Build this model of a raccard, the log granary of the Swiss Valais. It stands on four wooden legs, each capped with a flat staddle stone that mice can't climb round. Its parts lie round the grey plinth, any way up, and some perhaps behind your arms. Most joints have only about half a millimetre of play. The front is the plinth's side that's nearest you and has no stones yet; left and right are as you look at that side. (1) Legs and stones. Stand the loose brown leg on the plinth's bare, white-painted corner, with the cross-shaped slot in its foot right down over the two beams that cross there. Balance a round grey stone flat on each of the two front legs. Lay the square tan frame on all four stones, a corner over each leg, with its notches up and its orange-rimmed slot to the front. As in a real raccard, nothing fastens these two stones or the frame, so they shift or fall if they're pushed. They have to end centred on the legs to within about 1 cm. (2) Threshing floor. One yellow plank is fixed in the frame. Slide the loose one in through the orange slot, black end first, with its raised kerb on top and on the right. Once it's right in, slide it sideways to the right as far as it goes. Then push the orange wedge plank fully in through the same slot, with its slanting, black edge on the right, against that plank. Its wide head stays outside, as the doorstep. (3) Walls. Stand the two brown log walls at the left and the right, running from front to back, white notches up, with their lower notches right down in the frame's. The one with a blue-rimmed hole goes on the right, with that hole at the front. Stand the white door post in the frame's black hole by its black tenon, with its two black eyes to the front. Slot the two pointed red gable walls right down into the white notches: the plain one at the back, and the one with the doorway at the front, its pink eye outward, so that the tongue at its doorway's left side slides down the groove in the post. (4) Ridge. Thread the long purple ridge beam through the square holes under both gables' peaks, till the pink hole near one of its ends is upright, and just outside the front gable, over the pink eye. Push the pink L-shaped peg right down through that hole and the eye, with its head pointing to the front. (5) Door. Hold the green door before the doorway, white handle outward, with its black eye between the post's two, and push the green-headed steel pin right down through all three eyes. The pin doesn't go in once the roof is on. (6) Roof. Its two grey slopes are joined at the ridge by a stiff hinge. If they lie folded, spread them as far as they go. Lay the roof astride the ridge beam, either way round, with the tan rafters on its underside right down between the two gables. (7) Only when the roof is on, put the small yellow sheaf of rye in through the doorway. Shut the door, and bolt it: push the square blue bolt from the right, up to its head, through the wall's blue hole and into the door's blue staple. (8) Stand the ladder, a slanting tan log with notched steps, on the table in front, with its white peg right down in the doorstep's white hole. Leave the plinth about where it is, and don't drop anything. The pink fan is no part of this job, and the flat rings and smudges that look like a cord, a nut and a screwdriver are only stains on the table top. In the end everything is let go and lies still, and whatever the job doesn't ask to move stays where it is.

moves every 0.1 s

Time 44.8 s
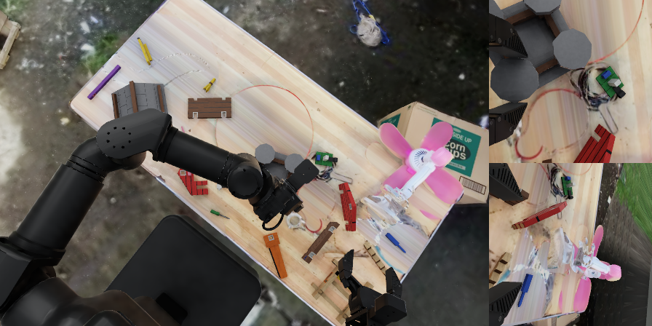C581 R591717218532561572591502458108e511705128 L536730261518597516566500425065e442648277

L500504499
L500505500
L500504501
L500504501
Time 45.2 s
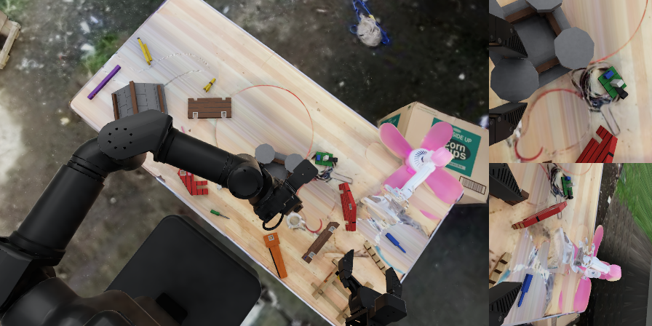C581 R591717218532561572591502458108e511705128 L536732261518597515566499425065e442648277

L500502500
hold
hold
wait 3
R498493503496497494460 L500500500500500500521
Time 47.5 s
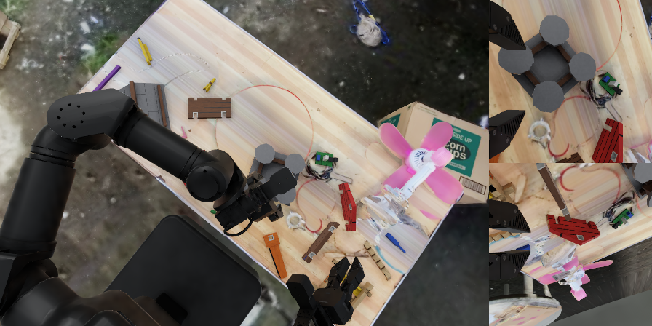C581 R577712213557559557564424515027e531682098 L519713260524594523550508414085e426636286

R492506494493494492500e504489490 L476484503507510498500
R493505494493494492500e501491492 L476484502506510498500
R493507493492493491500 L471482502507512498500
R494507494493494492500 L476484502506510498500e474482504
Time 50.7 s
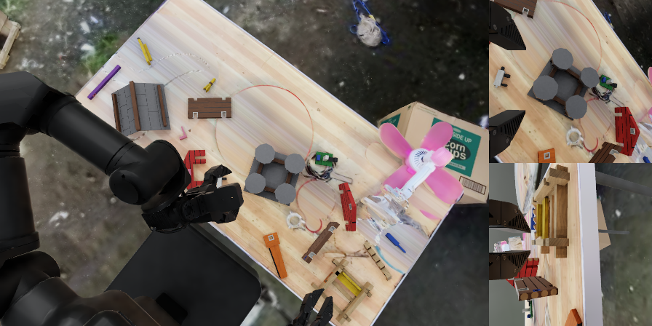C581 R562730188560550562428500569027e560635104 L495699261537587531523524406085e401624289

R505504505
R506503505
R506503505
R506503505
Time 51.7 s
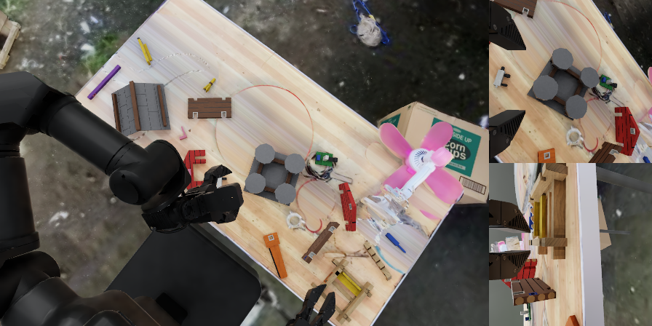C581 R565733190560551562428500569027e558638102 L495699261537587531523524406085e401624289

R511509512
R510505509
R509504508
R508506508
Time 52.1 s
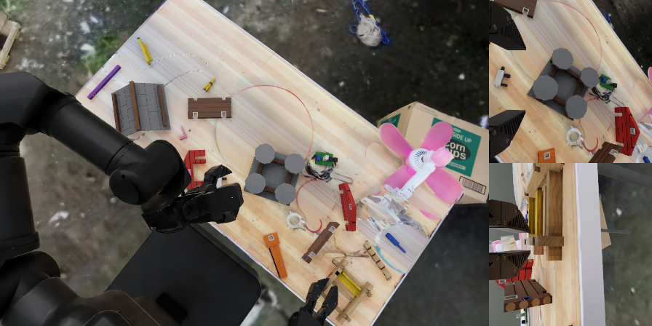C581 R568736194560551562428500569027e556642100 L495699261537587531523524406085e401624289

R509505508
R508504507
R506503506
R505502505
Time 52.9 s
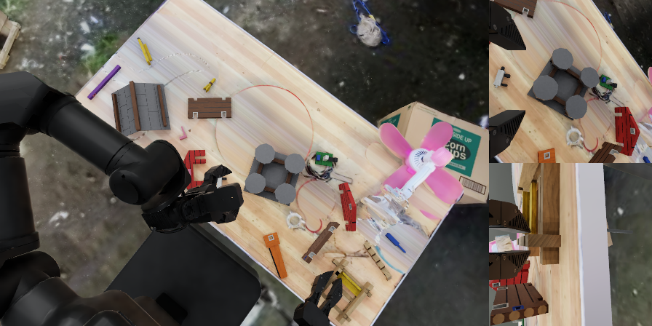C581 R573739198560550562428500569027e554647098 L495699261537587531523524406085e401624289

R501499501
R500500500
R500500500500500500473
R500500500500500500473
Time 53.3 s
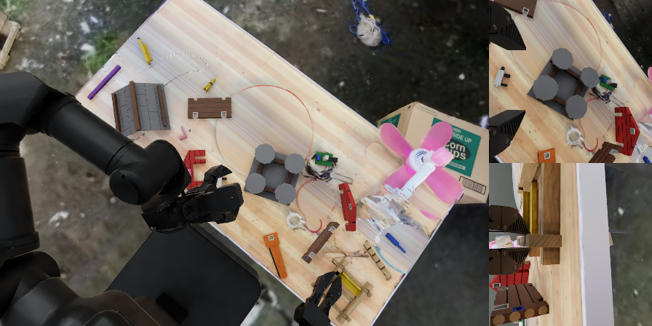C581 R573739198560550562428500569015e554647098 L495699261537587531523524406085e401624289

R500500500500500500483
R500500500500500500488
R500500500500500500488
R500500500500500500488
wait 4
R500489501
R500478501500499500490
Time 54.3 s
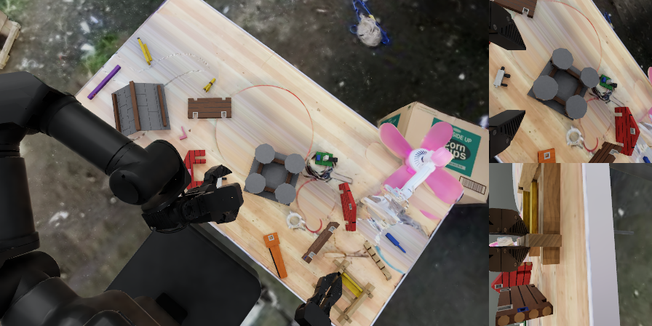C581 R573736198560550562428500570012e556643100 L495699261537587531523524406085e401624289

R492466507502491500490
R485461510502485500490
R479464512503483500490
R476467515504482501490
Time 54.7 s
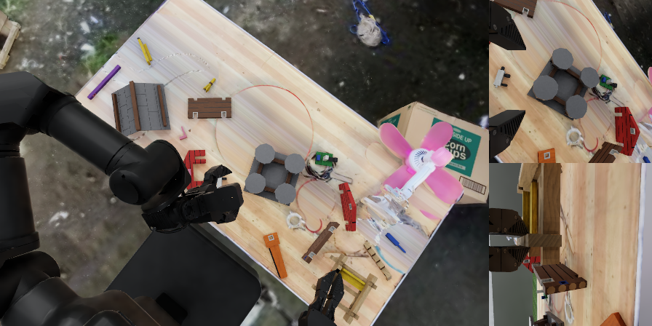C581 R567721204546547576416495553012e563624113 L495699261537587531523524406085e401624289

R475474517506484501490
R475479517507486500490
R481487512505490500490
R481489514506491499490
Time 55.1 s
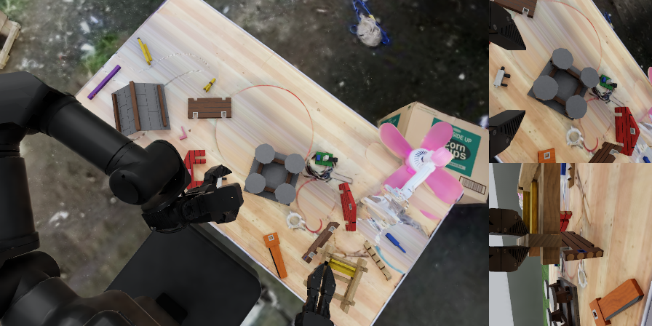C581 R558714209532541586408491538012e564619117 L495699261537587531523524406085e401624289

R475488519508488499490
R480492515506491500490
R480493515506491500490
R473491519508487499490
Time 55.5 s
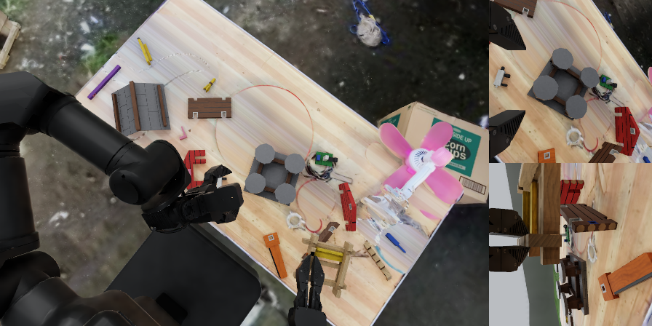C581 R547709217515531594402489519012e564624113 L495699261537587531523524406085e401624289

R482493514507491499490
R483494515506491498490
R475494520507486497490
R484494514506491498490
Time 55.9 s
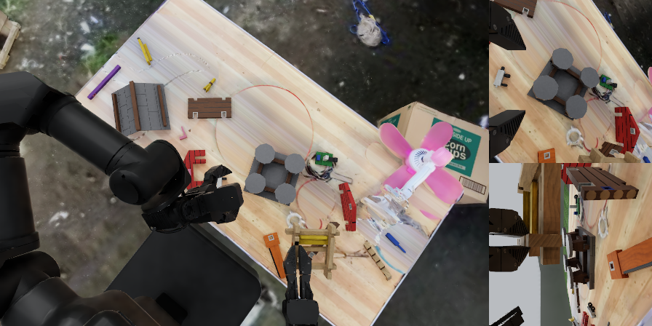C581 R538707224500522598400491502012e561633108 L495699261537587531523524406085e401624289

R488495514505491498490
R479496520505485496490
R484494524504485494490
R490493524504485494490
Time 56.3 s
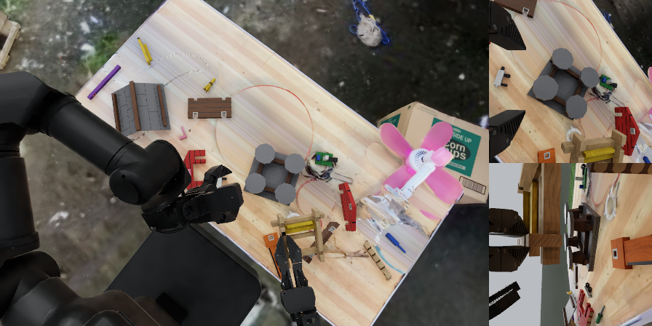C581 R529708230479519596402496479012e555646100 L495699261537587531523524406085e401624289

R493492525502484493490
R497493525500485493490
R499493524499485493490
R500496523498485493490
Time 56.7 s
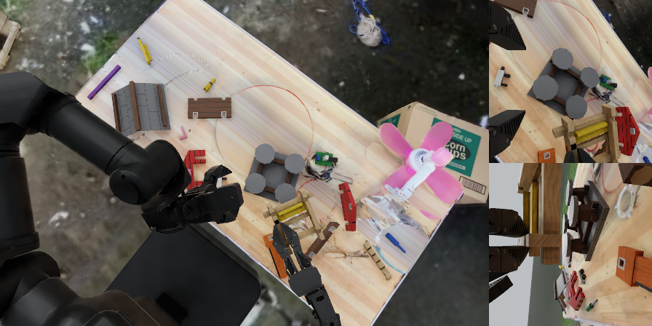C581 R525708238458525587410504456012e552660102 L495699261537587531523524406085e401624289

R501497523497485493490
R503497523496485493490
R503497523495484494490
R503496523495484494490
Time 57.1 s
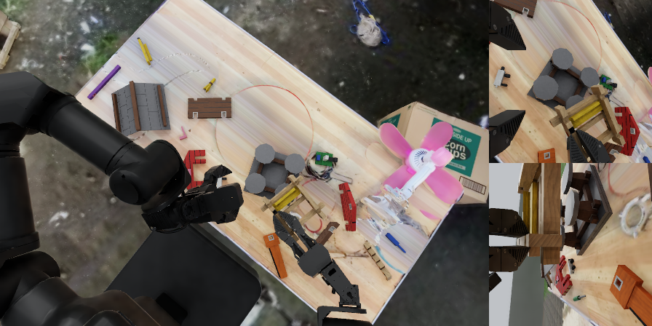C581 R525710245441537572424506435012e554670116 L495699261537587531523524406085e401624289

R502496524495485495490
R501497524494485495490
R498498526495484496490
R496497527495483497490
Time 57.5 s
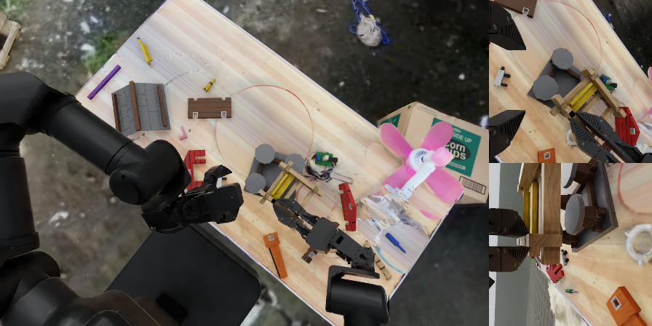C581 R525711252430546555440503420012e556674134 L495699261537587531523524406085e401624289

R491497529496483497490
R488494531498484498490
R491495521499490499490
R494504515500493499490
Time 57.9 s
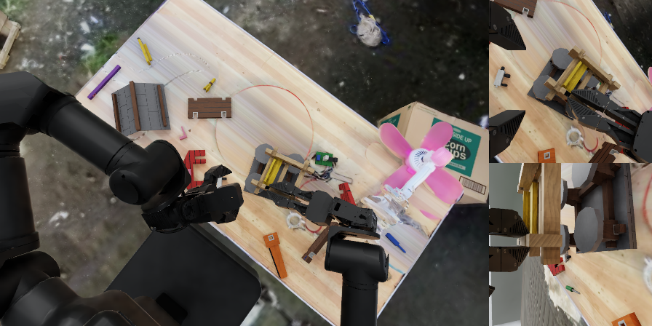C581 R521710263421550536459501409012e555673157 L495699261537587531523524406085e401624289

R495511511499493499490
R493512510499493500490e497492525
R495508509500495500490e500490519
R499508504
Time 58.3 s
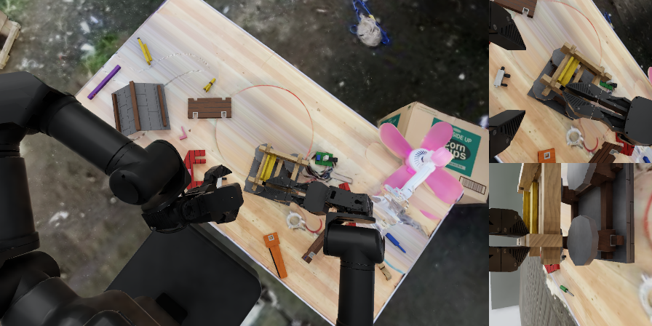C581 R519715266419551529467500406012e554672166 L495699261537587531523524406085e401624289

R499507502
R499507501
R499508500
R499509500e501496503
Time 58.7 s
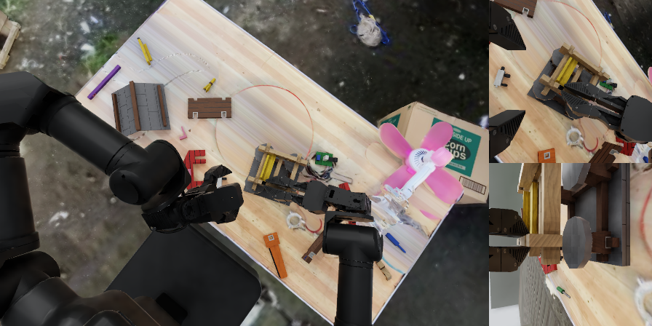C581 R518717266418550529467500406012e553672167 L495699261537587531523524406085e401624289

R499509500500499500490e502495503
R501505499
hold
hold
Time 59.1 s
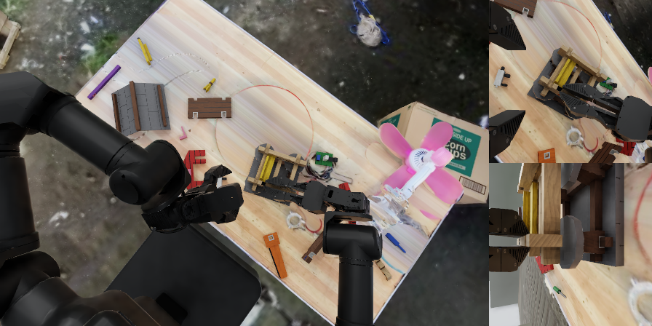C581 R518719266418551528468500405012e554671168 L495699261537587531523524406085e401624289

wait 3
R499501499
R499502499501499501490
R499504499
R500507499
R500506499
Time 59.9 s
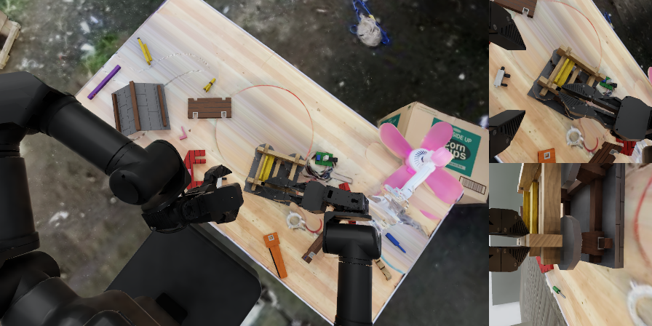C581 R518720266418550528469501405012e553671168 L495699261537587531523524406085e401624289

R500505499e503495501
R500503499e503495501
R502502499
R502502500
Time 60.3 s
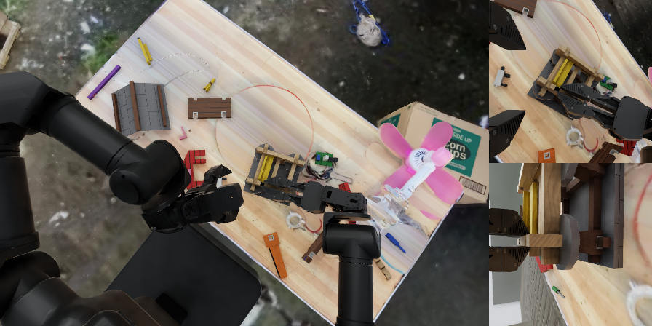C581 R518721266417549527469501405012e554670168 L495699261537587531523524406085e401624289

R502502499
hold
hold
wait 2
R501501500499500499527 L494502509500498499460
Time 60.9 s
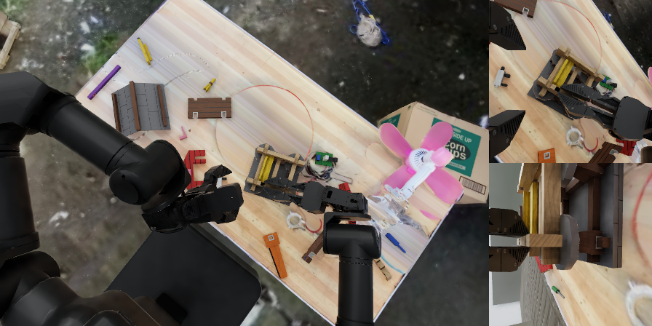C581 R518721266418550527469500405014e554670168 L495699262538587531524524406081e400624289

R501501500499500500527 L489505518500496499460
R500500500500500500522 L482508525500493499460
R499500500500500500509 L479509527501492499464
L480509526501492499475
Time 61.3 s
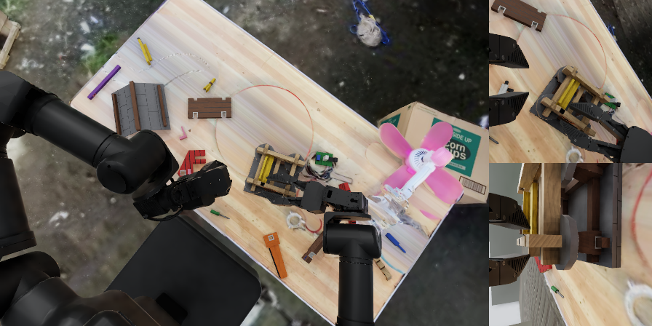C581 R518721266418550527469500405037e554670168 L489701272537586536533524409030e390627288

R501498500 L481509526500491498486
R501496499 L480510528500490498495
R502493499e506491498 L478511528500489498500
R501495500e506491499 L486507517500493499500
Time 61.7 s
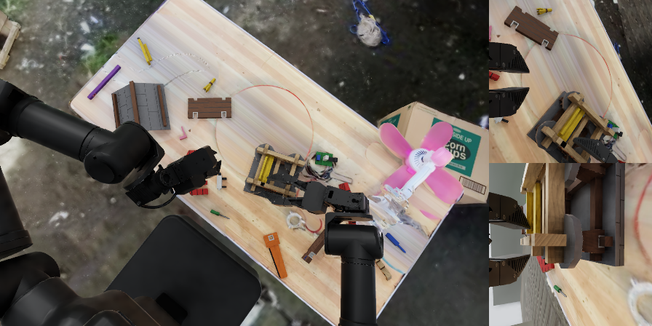C581 R519719266418550527469500405038e555668168 L482704283534584542546524414021e379631286

R504493499 L485507518501493499500
R504488498 L482508526501490498500
R505485499 L477511529500488498500
R503490500 L485507518500492499500
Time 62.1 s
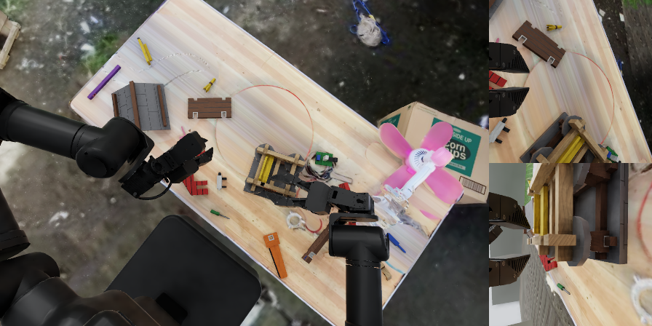C581 R520715265418550527469500405038e557666167 L475706293531582547557524421021e372634283

R503491500 L485507518500491499500
R503490499 L482508526501488498500
R504487500 L478511531501487497500
R503492500e505490498 L486508518501492499500
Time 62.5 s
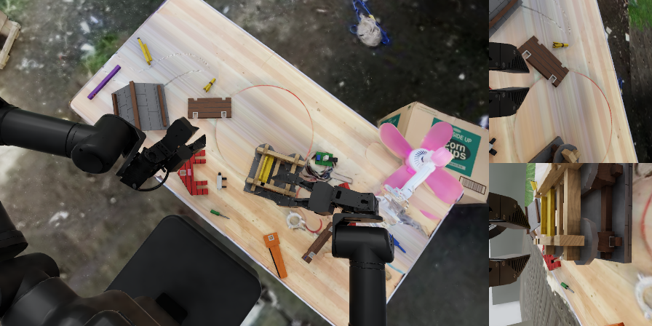C581 R521712265418550527469500405038e558664166 L469708302527580553568523431021e366636281

R503492500e506489498 L485508517500492499500
R505492498 L482508524501489497500
R504489499 L478510529501486498500
R501486497498502502482 L478511527501486498500
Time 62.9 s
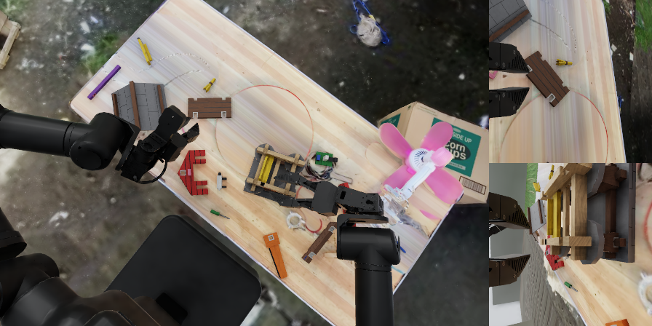C581 R522708264418550527468499405036e560661165 L463710312521578559579521443021e363638279

R499483496496505504482 L478510529501486497500
R500483496496505505486 L478511527501487498500
R494487498494505506495 L478510528501487498500
R489490500491506507500 L477511529501486498500
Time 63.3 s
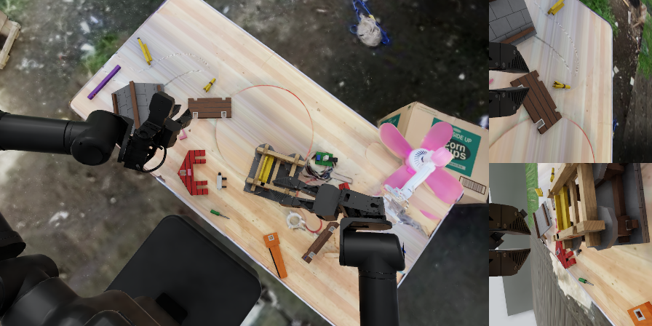C581 R521703263416546530461488409021e561659163 L455713323513576563589518459021e361640277

R487491501492506506500 L478510528501487498500
R486492507492505505500 L478510527501487498500
R483493511491504506500 L477510529502486497500
R481492513492503506500 L478510527501487498500
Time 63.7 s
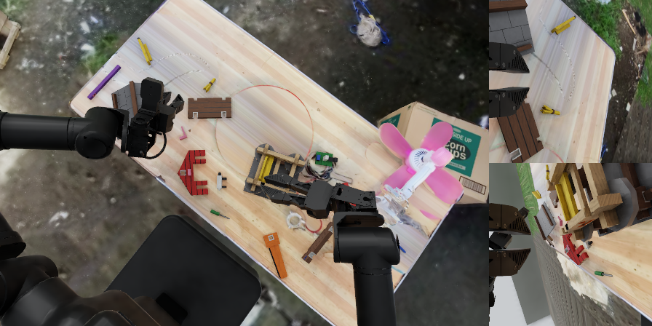C581 R515700266415542530456473414021e561658166 L447716335505574567596515477021e360641277

R482494516492503505500e495494519 L478511526501488498500
R481494519492503504500e493493523 L478509529502487498500
R481495519491503504500 L478511528501487498500
R481495518491503504500 L479510528501487498500
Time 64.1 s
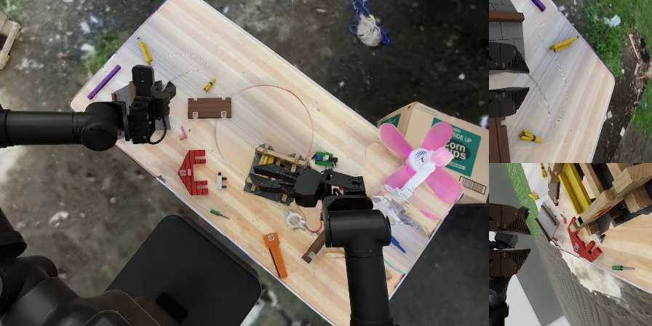C581 R507698273413541529454459421021e558657174 L439719347495573569599511496021e362642278

R482495518491503504500 L478511529501488498500
R482495518491503504500 L478511529501488498500
R489497511495502502500 L484507518501492499500
R490496508495503503500 L486507518501493499500
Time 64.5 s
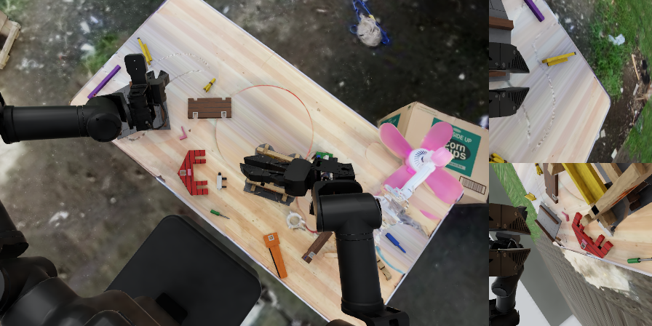C581 R501697278413540528453449428021e554655182 L432722356488572569599508510021e365643279

R489496508492505504500 L482509525501490498500
R485494510491505504500 L477510530501489498500
R491495507495503503500 L485506519501493499500
R494495502495504503500 L485505519501493499500
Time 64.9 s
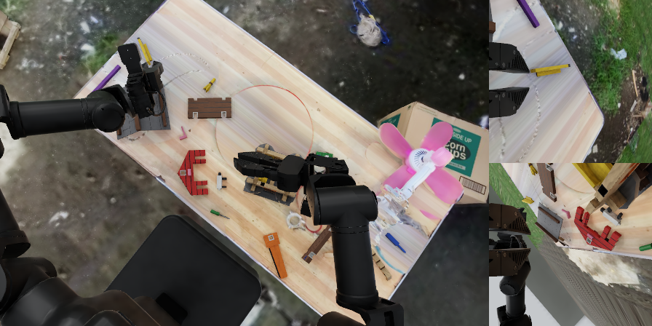C581 R497696281413539530452440437021e551655185 L426725366481571568597505522021e368644281

R494496499493507505500 L483508525501492498500
R492495498492508506500 L478508530501490498500
R495498498495505503500 L485506519501493499500
R497496493495506504500 L486506520501495499500
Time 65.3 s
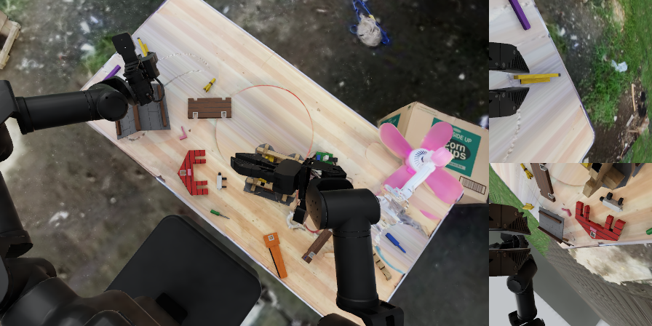C581 R495694280414537535449432447021e552657183 L420728375477571566595501532021e372645283

R497495488492509507500 L483511525501493499500
R498497488493508506500 L483508522501493500500
R499496485493509506500 L489511516
R500494479491512508500 L491515515
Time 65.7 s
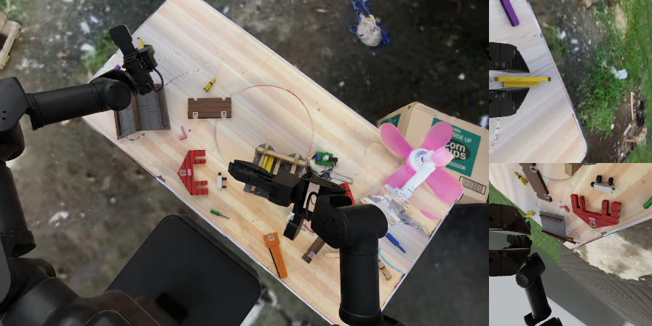C581 R494692275417534543449422463021e555663174 L415732384473571565593500538021e377647284

R503495473491514510500 L493511508
R504496471491514510500 L496504502
R505498469491514510500 L498502500
R505497469492514510500e506510441 L499502499
